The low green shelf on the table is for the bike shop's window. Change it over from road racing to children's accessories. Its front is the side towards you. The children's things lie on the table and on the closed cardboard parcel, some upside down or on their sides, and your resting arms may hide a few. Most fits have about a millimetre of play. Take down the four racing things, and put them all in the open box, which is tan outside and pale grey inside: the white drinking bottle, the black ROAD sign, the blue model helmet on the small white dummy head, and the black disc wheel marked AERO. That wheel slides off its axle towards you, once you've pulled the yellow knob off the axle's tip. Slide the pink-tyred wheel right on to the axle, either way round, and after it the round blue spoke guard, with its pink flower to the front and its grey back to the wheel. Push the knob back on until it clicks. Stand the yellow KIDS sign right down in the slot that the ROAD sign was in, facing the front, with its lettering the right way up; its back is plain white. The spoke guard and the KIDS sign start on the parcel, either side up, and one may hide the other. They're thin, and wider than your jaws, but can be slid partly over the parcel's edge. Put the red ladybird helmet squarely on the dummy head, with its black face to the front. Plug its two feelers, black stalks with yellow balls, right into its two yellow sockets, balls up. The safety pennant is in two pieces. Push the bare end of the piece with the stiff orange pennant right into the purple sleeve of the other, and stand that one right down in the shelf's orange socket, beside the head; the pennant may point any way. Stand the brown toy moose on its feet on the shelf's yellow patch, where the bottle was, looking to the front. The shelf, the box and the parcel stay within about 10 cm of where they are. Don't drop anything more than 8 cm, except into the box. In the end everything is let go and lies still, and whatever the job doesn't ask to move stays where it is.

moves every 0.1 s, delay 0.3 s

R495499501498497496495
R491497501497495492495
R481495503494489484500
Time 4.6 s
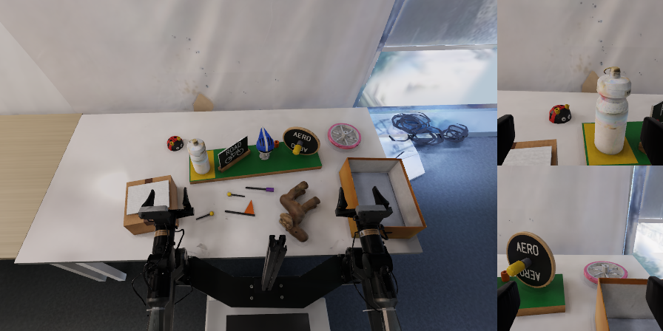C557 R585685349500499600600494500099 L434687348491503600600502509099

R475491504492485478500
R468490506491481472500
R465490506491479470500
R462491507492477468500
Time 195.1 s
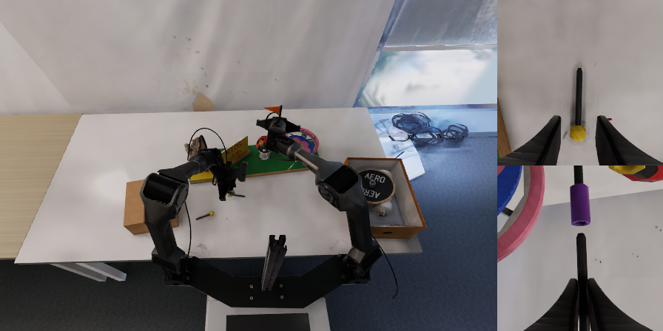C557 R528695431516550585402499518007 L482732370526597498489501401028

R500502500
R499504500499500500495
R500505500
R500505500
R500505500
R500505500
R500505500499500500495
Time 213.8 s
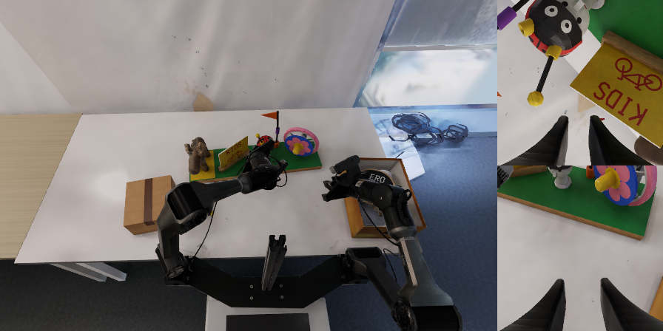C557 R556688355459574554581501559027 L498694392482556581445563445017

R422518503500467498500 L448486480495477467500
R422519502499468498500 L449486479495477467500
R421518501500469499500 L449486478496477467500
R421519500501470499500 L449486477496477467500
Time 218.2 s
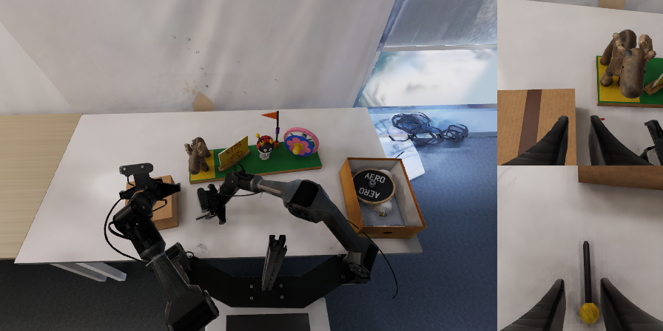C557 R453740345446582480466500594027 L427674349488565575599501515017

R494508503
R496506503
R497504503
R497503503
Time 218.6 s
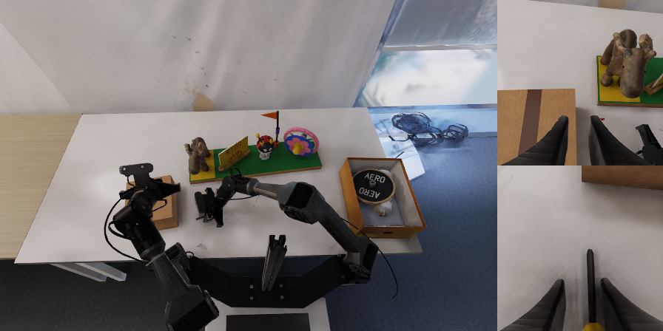C557 R451742345446582480465500594027 L427674349488565575599501516017

R497504503
R497504503
R498503503
R499502502
hold
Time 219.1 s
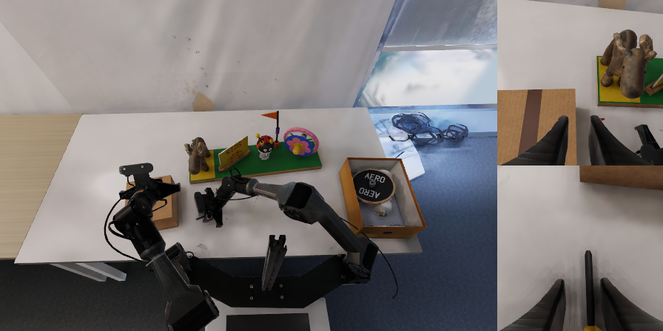C557 R451743345445581480466500594027 L427674349488565575599501516017

hold
hold
R500500500499501499473
R500500500499501500473
R501500499500500500487
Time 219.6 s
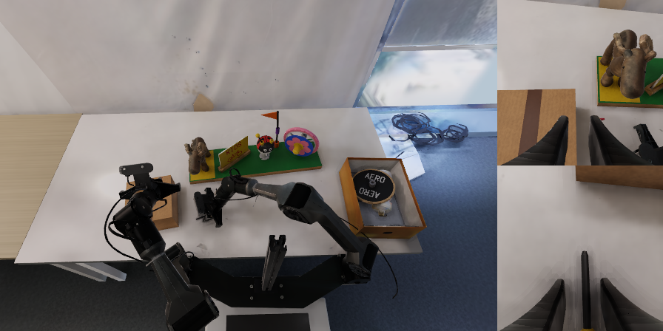C557 R450743346445581481466499594027 L427674349488565575599501516017

hold
R502501499
hold
R502489499
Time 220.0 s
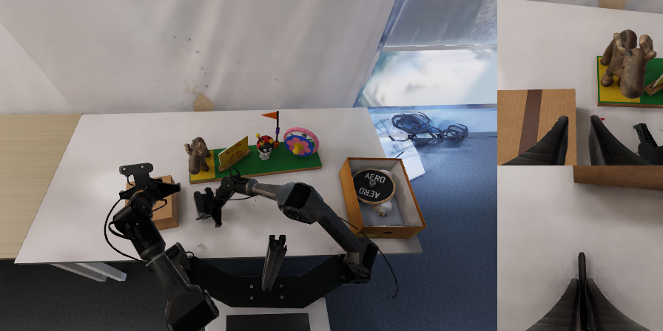C557 R450743346445581481466500594005 L427674349488565575599501516017

R502476498
R512463505503500497497
R522454511506500496497
R539452528515498493497
R553456542521497490497
R562461553526495487497
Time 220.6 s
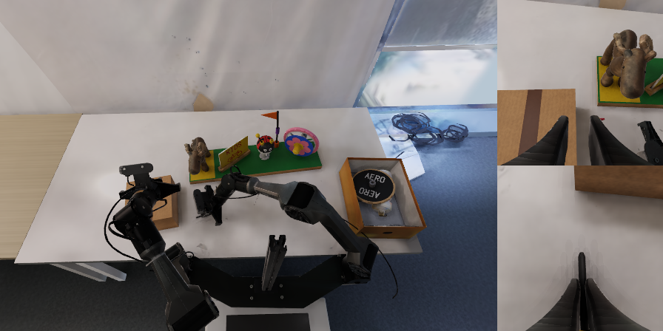C557 R454732347447583484465496594005 L427674349488565575599501516017

R565465558527493485497
R565467558527491483497
R565467559528489482497
R565466558528488481497
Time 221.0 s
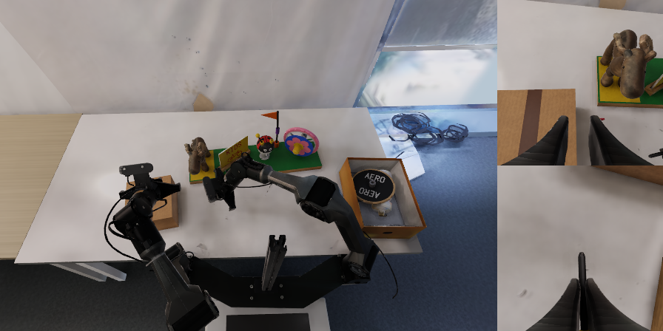C557 R472719364458591506457475587005 L427674349488565575599501516017

R565464559528488480497
R565464559527488479497
R565464559526489478497
R563463558525489477497
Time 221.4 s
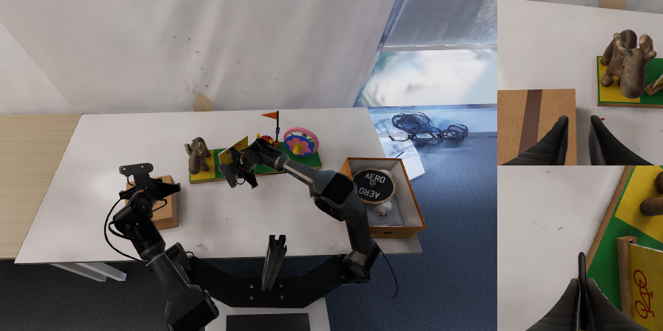C557 R491709383473592529440461569005 L427674349488565575599501516017

R561462557524489477497
R555466551522491478497
R549471545519492479497
R537481538516494482497
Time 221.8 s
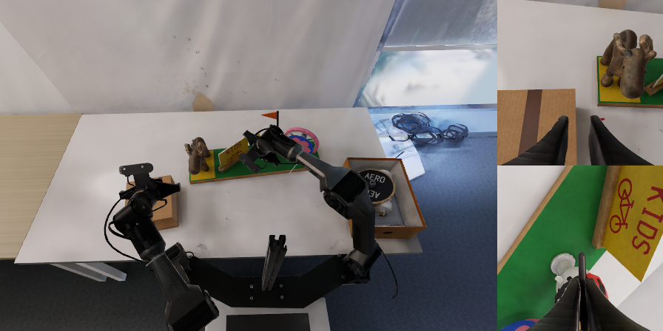C557 R511700401489586549422462549005 L427674349488565575599501516017

R529490533514494485497
R516500523510496490497
R507510513506498494497
R501513506503499497497
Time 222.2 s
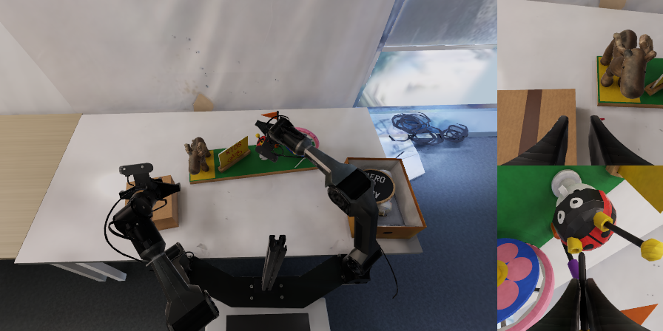C557 R523695413500578563412471537005 L427674349488565575599501516017

R499512504
R499507503
R500504502
R501502502
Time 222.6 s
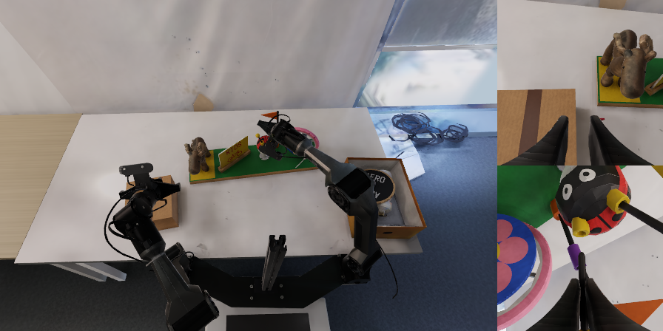C557 R524698415502576565410472534005 L427674349488565575599501516017

R501502502
R501501502
R501501502
R501501502
